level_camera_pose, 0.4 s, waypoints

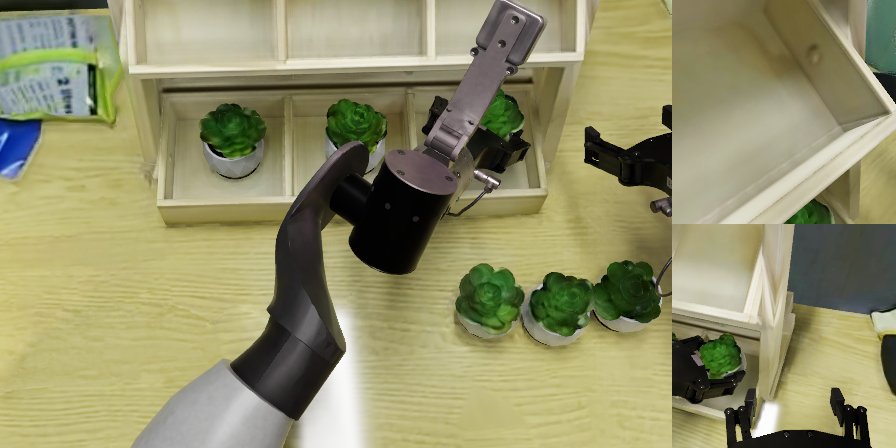R 271 675 354, -24 58 78, 96 1 29, 71. L 149 755 402, 40 64 65, 85 0 -52, 64. Camera 832, 0 93 36, 100 0 0
R568669338476558578596501529071 L537689351540564565585500448064

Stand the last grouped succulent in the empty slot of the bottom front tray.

R568669338476559577596500529071 L538695351540564565585500447023
